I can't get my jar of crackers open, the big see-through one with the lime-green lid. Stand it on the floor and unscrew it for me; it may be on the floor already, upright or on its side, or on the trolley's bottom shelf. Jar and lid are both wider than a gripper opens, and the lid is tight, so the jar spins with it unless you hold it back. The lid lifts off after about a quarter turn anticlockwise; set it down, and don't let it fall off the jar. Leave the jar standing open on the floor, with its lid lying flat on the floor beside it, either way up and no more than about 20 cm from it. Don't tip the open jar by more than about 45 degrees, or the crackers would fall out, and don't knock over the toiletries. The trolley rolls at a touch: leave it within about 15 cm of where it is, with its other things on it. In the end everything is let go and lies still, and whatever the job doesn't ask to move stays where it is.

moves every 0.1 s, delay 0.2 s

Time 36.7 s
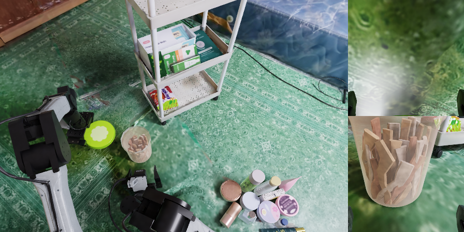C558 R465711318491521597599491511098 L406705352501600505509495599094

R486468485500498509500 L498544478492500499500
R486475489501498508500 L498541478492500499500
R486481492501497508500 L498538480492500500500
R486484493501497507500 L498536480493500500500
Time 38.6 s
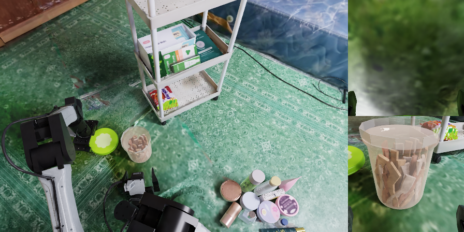C558 R464702313490521597599495511098 L406720351501600504510496599094

R495494500 L497521484494500500500
R497497500 L497521484494500500500
R497498500 L497521484494500500500
R497498500 L497521484494500500500
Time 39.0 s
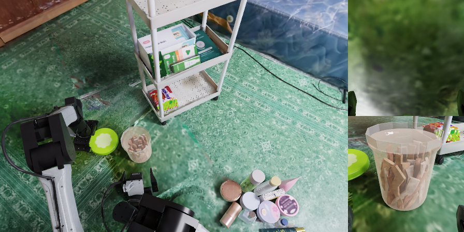C558 R463701312489520597599497512098 L406720351501600504510496599094

R497498500 L497521484494500500500
R497498500 L497518485495500500500
R497498500 L497510490497500501500
R497498500 L498504495
R498499500 L500502496
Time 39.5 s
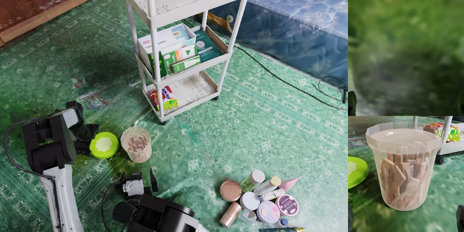C558 R463701312489520597599498512098 L405724348501600500509500600094

L500502496
L501502496
L501502497
L501502496
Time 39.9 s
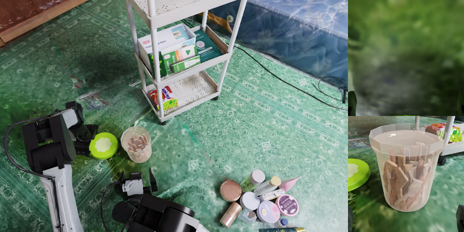C558 R462700312487520597599498513098 L404725348500600500509500600094

L501502496
L501502496
L501502496499500500514
L501502496499500500505
L501502497
L501502496
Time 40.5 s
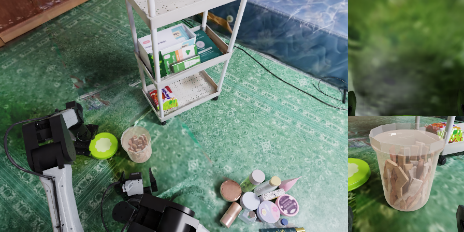C558 R462700312487520597599498513098 L404725348500600500509500600096

L501502497
L501502497
L500495497
L498488497
L496477498
L493467501
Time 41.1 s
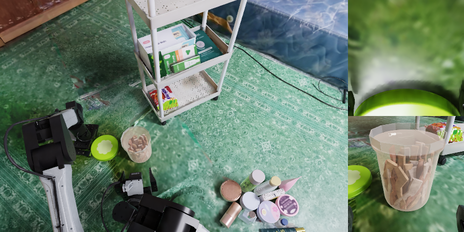C558 R462700312487520597599498513098 L404725348501600499510501600098

L489452506
L486438513505500502500
L483427519507500503500
L482423520508500503500
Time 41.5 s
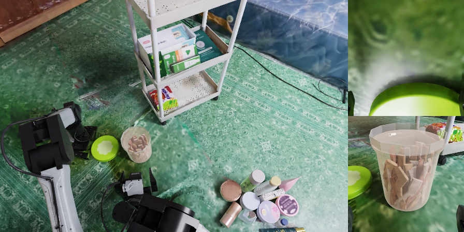C558 R462700312487520597599498513098 L404720344503600493509507599098

L482424518507501503500
L483426515506501503500
L487446513506501503500
L492464511506501503500
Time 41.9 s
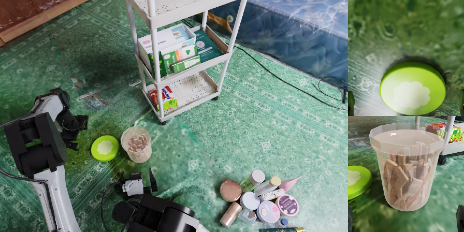C558 R462700312487520597599498513098 L400702347503600494509506599098

L496477507505500502500
L498482504503500501500
L498482504503500501500
L498481505504500501500
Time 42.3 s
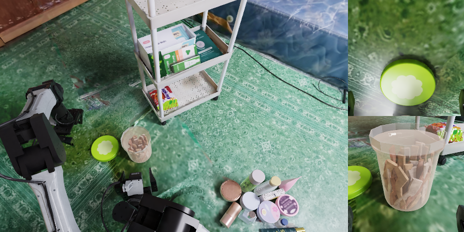C558 R462700312487520597599498513098 L398695349502600496510504599098

L497482505504500502500
L498482505504500501500
L498482504503500501500
L498482504503500501500
L497482505504500502500
L497483505504500502500
L498483504504500501500
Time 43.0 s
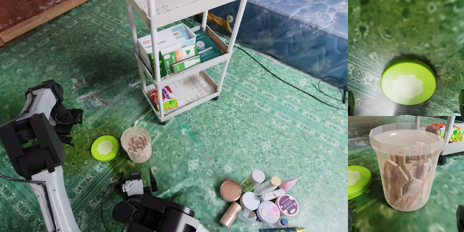C558 R462700312487520597599498513098 L398695349502600496510504599098

L498483503503500501500
L498483503503500501500
L498483504503500501500
L498483504504500501500
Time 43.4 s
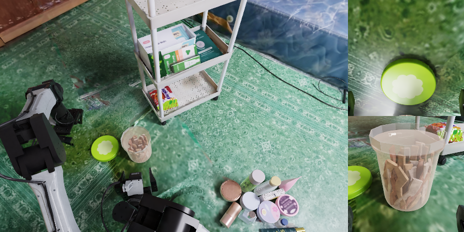C558 R462700312487520597599498513098 L398695348502600496510504599098

L498483505504500501500
L498483504503500501500
L499483504503500501500
L498483505504500502500
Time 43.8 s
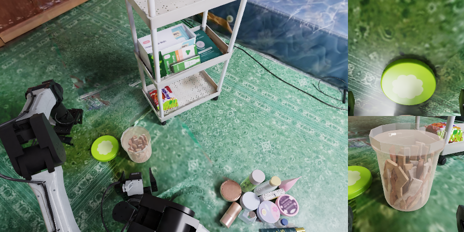C558 R462700312487520597599498513098 L398695348502600496510504599098

L498483505504500502500
L498483504503500501500
L499483503503500501500
L498483505504500501500
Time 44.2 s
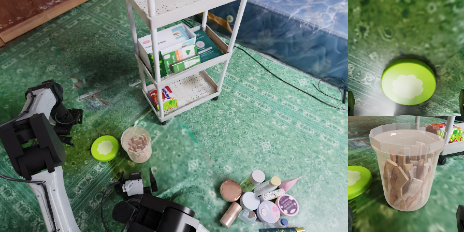C558 R462700312487520597599498513098 L398695348502600496510504599098

L498483505504500501500
L499483504503500501500
L498483504503500501500
L498483505504500501500
L498483505504500502500
L498483505504500501500
L499483503503500501500
L499483504503500501500
L498483504503500501500
L498483505504500501500
done
